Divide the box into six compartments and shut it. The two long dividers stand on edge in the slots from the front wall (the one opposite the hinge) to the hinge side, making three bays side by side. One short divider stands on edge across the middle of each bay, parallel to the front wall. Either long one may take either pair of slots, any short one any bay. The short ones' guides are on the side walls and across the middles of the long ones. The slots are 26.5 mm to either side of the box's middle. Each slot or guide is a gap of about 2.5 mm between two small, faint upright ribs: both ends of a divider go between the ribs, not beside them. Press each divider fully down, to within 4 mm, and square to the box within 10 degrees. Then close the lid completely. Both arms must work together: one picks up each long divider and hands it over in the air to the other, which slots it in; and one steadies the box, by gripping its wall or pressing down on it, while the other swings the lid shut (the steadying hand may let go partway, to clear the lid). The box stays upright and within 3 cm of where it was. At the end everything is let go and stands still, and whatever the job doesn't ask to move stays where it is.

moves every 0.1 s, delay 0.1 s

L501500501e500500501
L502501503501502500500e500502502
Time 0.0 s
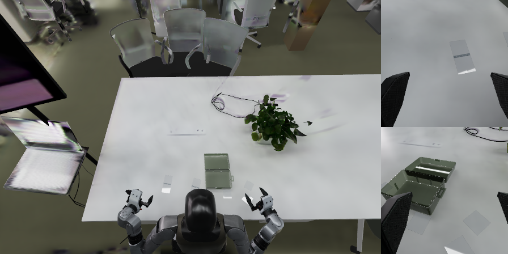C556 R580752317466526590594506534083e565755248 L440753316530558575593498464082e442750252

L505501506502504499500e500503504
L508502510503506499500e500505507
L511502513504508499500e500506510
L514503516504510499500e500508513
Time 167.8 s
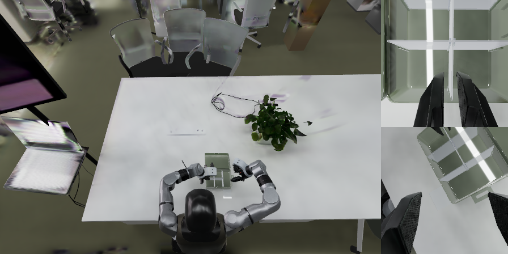C556 R559762339443582502549532581064e585709296 L528788345548588498497500400013e472730322

L500485502
L501483501
L503487499
L503491500
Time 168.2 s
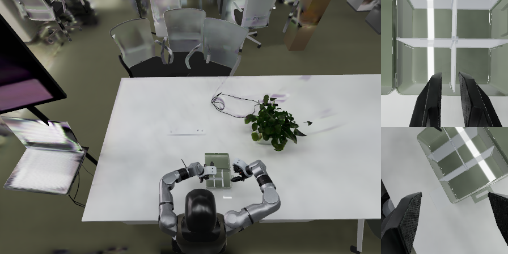C556 R559762339443582502549532581064e585709296 L527785345547588499497500400016e472728322

L503493500
L503493501
L503493501
L503493501
L502495501
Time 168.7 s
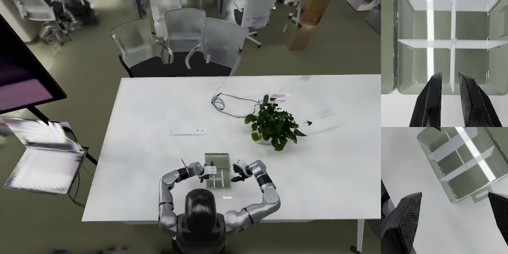C556 R559762339443582502549532581064e585709296 L528784345547588499497500400016e472728322

L501497501
L501498500
hold
hold
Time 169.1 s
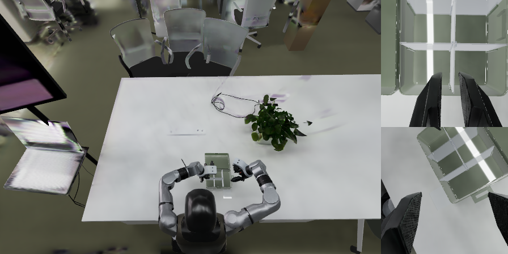C556 R559762339443582502549532581064e585709296 L528784345548588498497499400016e471727322

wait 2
L500494500
L500488500
L500484500
L500488499
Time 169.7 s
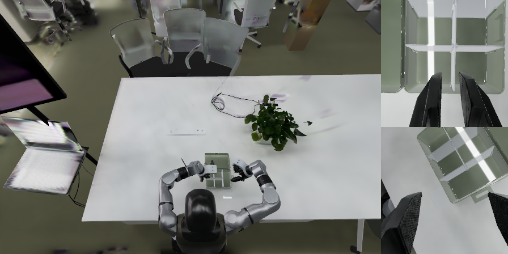C556 R559762339443582502549532581064e585709296 L528780346548588499498500400016e471725322

L500488498499500500540
L500487498499500500540
L500488499499500500537
L500494499500500500518
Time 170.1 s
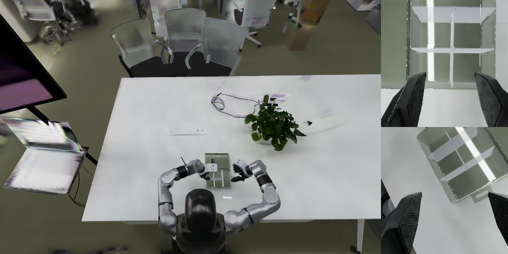C556 R559762339443582502549532581064e585709296 L528775346548588498497500400059e471723323

L500499500500500500507
L499500500
hold
L501500497500502501500e502500500
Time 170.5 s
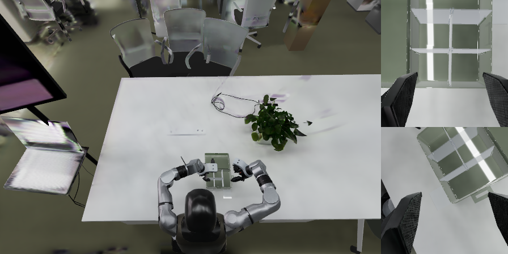C556 R559762339443582502549532581064e585709296 L528775345548588498497499400066e471722323

L505501489502509504500e506499500
L510502479506518507500e512498501
L513503471510528511500e518497501
L511504466512533514500e522497500
L509504464515537516500e524496499
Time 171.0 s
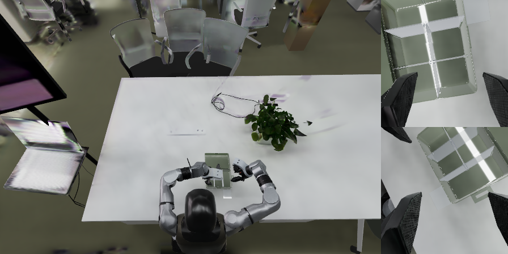C556 R559762339443582502549532581064e585709296 L533775335538592492468505406066e476721323

L507502466518537515500e525496497
L506501469519536514500e524496496
L504500473519533512500e523497495
L504499479517528510500e520498495
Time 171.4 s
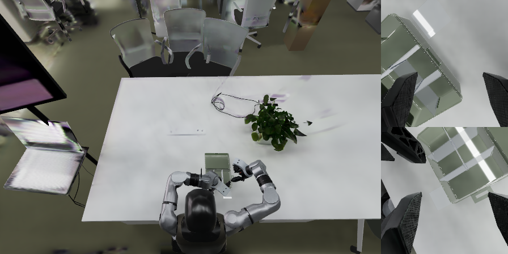C556 R559762339443582502549532581064e585709296 L536774322518598498428512432066e485719322

L503498485514521507500e515499496
L502499491510514504500e510500497
L500500497505506502500e504501499
L500501500502502501500
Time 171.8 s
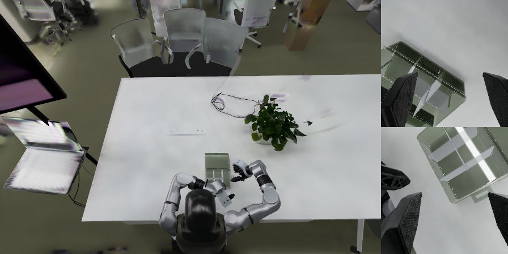C556 R559762339443582502549532581064e585709296 L537773317512599506415514449066e489718321

L500502501
L501502501
L501502501
L501502501
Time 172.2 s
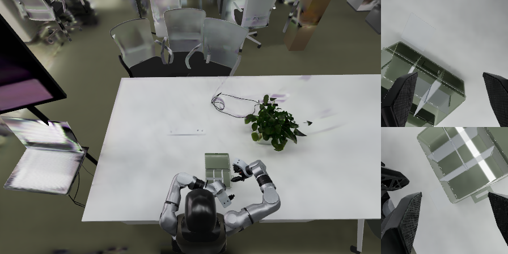C556 R559762339443582502549532581064e585709296 L537773317512599507415514450066e489718321

hold
hold
hold
L502501500501501500500e501501500
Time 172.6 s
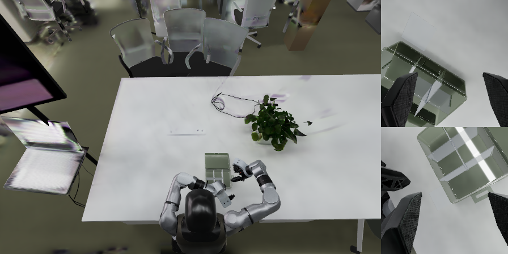C556 R559762339443582502549532581064e585709296 L537773318512599507415514450066e490719320

L506504500502503500500e506503498
L512508501503507501500e512506496
L518513502505510503500e518509492
L521516504508513505500e522512489
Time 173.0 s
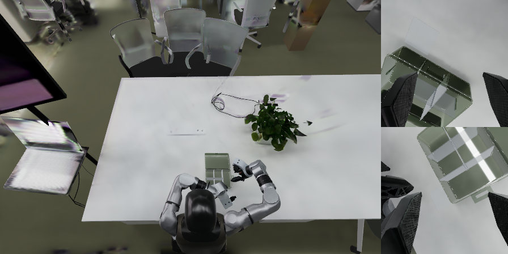C556 R559762339443582502549532581064e585709296 L541776317511599510411514457066e494721319

L521518506511515506500e524513486
L520518509513516507500e524513484
L517517509515517509500e524512481
L514515509516517510500e522511480
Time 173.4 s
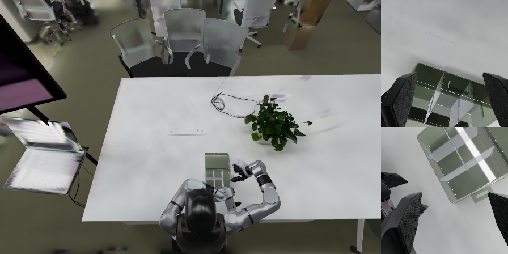C556 R559762339443582502549532581064e585709296 L550782318507598521403511478066e503725313

L510512509516515511500e519510480
L507508509515513510500e516509482
L504505509512510508500e511507486
L502503507508506506500e507504491
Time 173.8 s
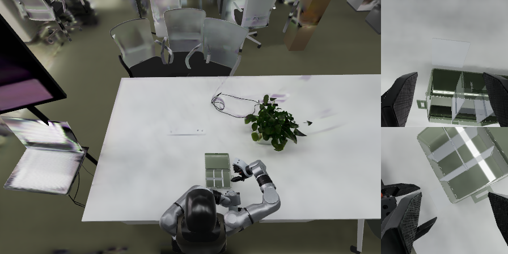C556 R559762339443582502549532581064e585709296 L554785319502593537400503498066e509728307

L500502504504503504500e503502495
L498501503
L498501502
L498502501
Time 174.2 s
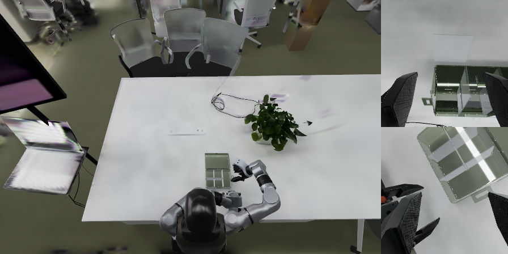C556 R559762339443582502549532581064e585709296 L554785320500592540400500500066e510729305

L498502501
hold
hold
hold
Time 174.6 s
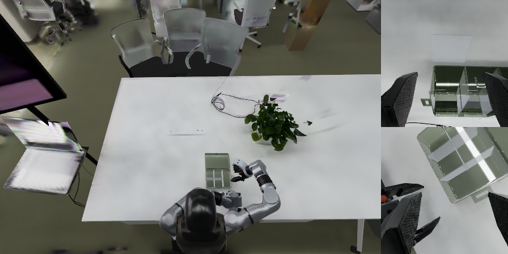C556 R559762339443582502549532581064e585709296 L554786320500592540400500500066e510729305

hold
L500505499
L499509498
L499511499
L500510498501501499500
L501508499
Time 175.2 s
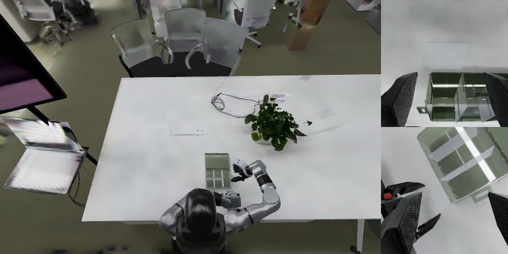C556 R559762339443582502549532581064e585709296 L553790320499592539400499500066e510731305

L501507498
L501507499
L501506499501501500500
L501504500
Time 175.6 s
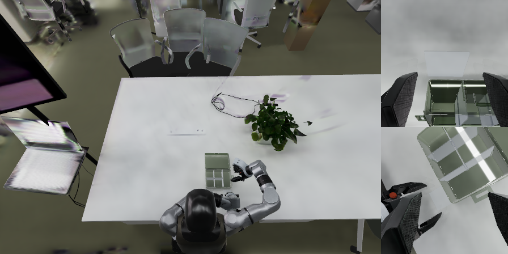C556 R559762339443582502549532581064e585709296 L553792319499592540400499500066e510733304

L501504500
L501505499
L501505499
L501504500
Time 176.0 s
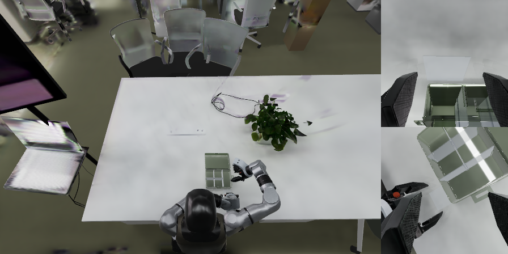C556 R559762339443582502549532581064e585709296 L552794320499592540400499500066e510734303

L502504499
L502504499
L501504499
L501503500
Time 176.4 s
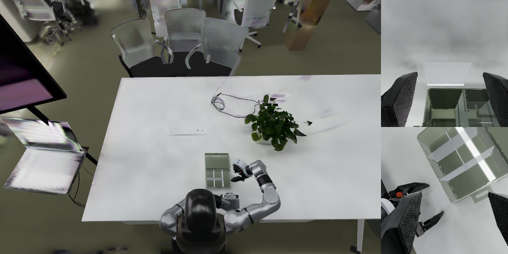C556 R559762339443582502549532581064e585709296 L552795320499592540400499500066e510735302

L501503499
L502503499
L502504499
L501505498
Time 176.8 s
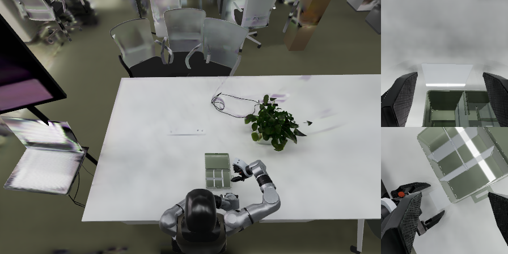C556 R559762339443582502549532581064e585709296 L553796320499591541400499500066e511735302

L500506498
L499506498
L499505497
L499505496
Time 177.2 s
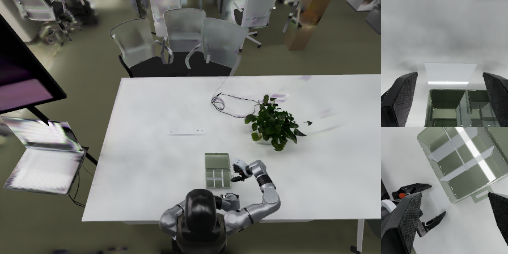C556 R559762339443582502549532581064e585709296 L553796320500591542400500500066e511735301

L499505496
L499505497
L499505497
L499505496
L499505496
L499505496
L499505497
L499505497
L499505496
L499505496
L499502495
L499499496
L499500495
L500500493
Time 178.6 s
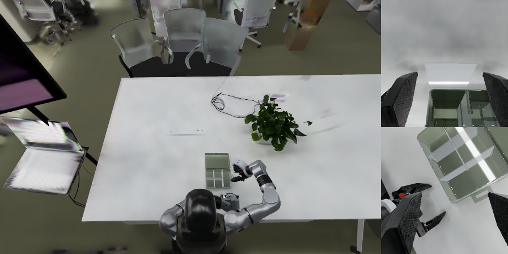C556 R559762339443582502549532581064e585709296 L553796320500591542400500502066e511735301

L500500494
L501502494
L501504495
L501505496
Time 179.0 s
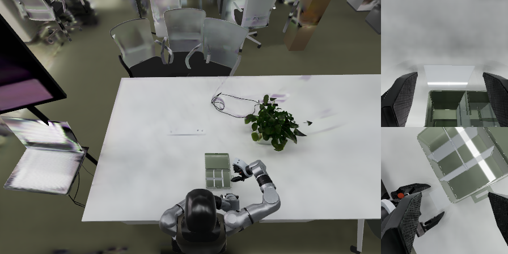C556 R559762339443582502549532581064e585709296 L553796319500591542400500500066e511735301

L500505496
L499504496
L499504496
L500504495
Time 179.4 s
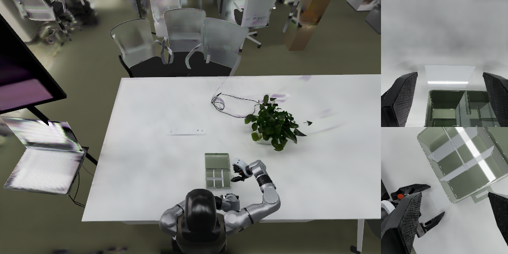C556 R559762339443582502549532581064e585709296 L553796319499590543400500500066e511735301

L499504496
L499504496
L500504495
L499504496
L499504496
L500504495
L499504496
L499504496
L500504495
L499504496
L499504496498501500495
L500504495498502500495
L500504496498501500495
L500504496498501500495
L500504495497501500495
